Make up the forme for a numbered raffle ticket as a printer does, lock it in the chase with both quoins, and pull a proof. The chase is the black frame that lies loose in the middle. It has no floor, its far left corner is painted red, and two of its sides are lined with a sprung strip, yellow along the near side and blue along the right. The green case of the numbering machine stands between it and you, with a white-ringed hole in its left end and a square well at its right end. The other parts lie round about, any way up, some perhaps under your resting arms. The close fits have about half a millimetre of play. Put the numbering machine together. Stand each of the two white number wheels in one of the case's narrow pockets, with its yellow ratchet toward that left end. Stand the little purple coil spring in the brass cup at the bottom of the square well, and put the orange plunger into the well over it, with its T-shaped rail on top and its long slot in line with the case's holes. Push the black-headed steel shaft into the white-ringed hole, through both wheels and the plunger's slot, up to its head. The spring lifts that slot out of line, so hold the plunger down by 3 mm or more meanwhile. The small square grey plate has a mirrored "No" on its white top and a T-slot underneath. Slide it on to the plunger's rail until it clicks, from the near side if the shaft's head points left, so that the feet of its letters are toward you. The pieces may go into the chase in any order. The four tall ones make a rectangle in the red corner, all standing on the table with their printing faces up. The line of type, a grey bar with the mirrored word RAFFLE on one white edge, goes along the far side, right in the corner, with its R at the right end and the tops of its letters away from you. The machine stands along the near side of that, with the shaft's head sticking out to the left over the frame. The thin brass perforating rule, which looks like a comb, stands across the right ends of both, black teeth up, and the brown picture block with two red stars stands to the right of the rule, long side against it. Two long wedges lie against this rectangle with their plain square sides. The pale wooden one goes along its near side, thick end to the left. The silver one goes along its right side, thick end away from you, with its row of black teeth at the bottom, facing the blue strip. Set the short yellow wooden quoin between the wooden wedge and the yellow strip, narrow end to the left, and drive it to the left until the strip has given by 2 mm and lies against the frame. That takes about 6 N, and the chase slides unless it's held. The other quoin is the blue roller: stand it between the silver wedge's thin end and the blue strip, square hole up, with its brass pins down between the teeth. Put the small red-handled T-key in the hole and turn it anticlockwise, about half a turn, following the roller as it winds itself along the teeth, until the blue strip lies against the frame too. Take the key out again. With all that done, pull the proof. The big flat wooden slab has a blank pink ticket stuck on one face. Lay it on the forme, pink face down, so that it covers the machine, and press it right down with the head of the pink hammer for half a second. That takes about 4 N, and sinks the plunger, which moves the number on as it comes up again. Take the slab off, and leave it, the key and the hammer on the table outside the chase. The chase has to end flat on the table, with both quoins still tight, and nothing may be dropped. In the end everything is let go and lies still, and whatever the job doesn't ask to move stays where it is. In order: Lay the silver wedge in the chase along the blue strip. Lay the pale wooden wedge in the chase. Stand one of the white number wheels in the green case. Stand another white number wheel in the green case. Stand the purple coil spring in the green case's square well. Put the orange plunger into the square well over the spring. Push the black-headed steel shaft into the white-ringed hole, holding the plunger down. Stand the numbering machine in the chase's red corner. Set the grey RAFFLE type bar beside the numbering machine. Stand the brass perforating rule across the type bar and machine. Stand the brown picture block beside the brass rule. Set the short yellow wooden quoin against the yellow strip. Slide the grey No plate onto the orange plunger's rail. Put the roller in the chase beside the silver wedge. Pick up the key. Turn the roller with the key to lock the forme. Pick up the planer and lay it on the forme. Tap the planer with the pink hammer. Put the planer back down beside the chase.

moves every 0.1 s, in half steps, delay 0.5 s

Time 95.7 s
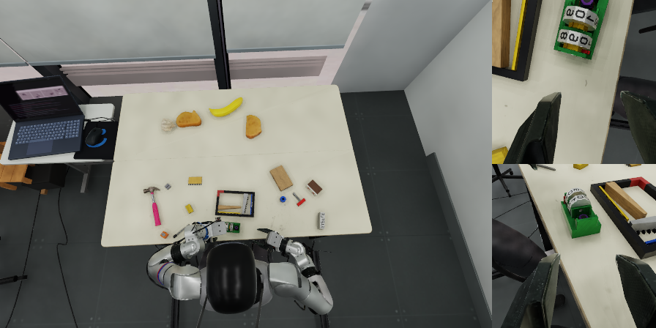C570 R509764269412535533535502594045e560724216 L466762272534593513525504403047e425727239

L430490499513476483500
L436492497511478487500
L434492497511478487500
L430494491509476485500
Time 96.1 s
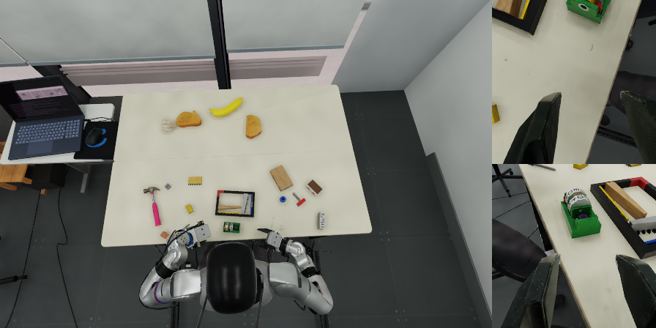C570 R509764269412535533535502594045e560724216 L455761271539589525539508408047e423725220

L437496490507478484500
L433496487507478484500
L429496487509476483500
L437498486507478484500e497484486
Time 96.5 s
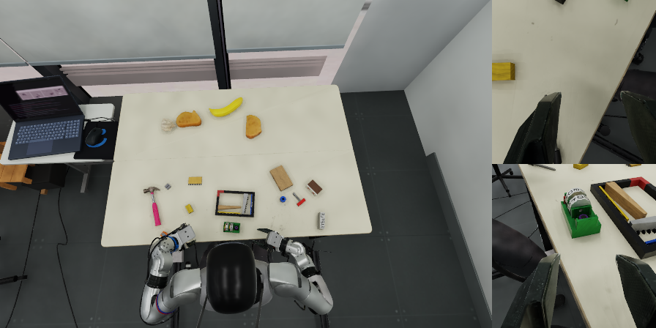C570 R509764269412535533535502594045e560724216 L444760271542583537553510416047e426723210

L435496485507476482500e493484491
L431496485507476482500
L435496487507476482500
L443498486505478486500
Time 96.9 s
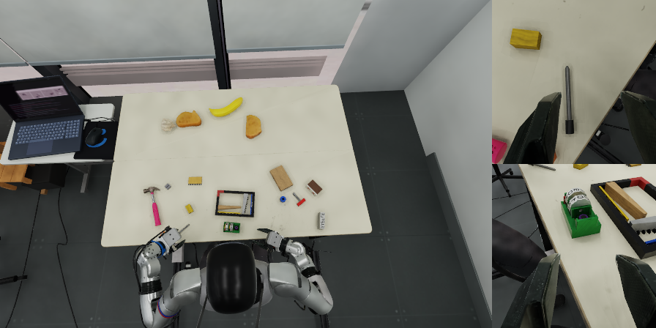C570 R509764269412535533535502594045e560724216 L431760270543577547566509425047e427723206

L451500487505482488500
L457500487505484490500
L465500489503488490500e486484503
L471498490503490492500e484480501
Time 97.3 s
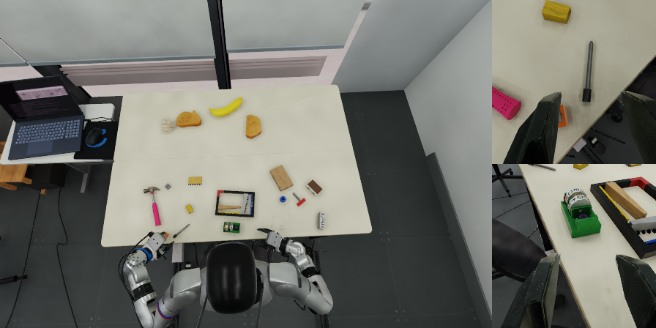C570 R509764269412535533535502594045e560724216 L420760268543570557576505436047e427722205

L481500491500494494500
L490506493500496496500
L494510494
L496514496
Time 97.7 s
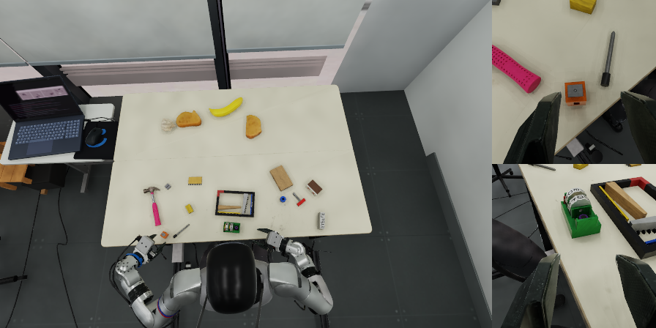C570 R509764269412535533535502594045e560724216 L412760267541566563582502443047e426722207

L494516494498498500500
L495518492
L497512490
L499508492e494488496
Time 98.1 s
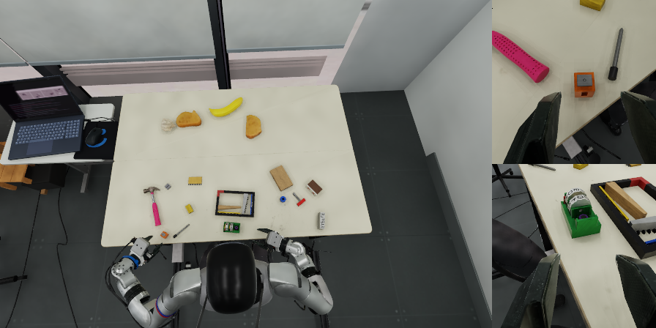C570 R509764269412535533535502594045e560724216 L410761266541564565584500446047e425721208

L498504494e492488495
L498500494
L498498494
L498498494
